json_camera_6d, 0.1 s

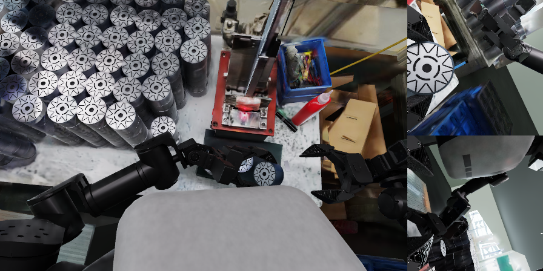R 244 93 617, -98 0 -17, -9 -85 51, 92. L 196 116 735, 91 30 27, -35 92 15, 74. Camera 849, 0 -27 -96
{"right": {"position": [0.244, 0.093, 0.617], "rotation": [0.146, -0.522, -0.841, -0.093, -0.853, 0.513], "gripper": 0.092}, "left": {"position": [0.196, 0.116, 0.735], "rotation": [0.206, 0.237, -0.949, -0.354, 0.923, 0.153], "gripper": 0.074}}

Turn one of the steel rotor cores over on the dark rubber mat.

{"right": {"position": [0.252, 0.095, 0.617], "rotation": [0.126, -0.511, -0.850, -0.088, -0.860, 0.503], "gripper": 0.092}, "left": {"position": [0.202, 0.114, 0.735], "rotation": [0.241, 0.254, -0.937, -0.388, 0.910, 0.147], "gripper": 0.057}}
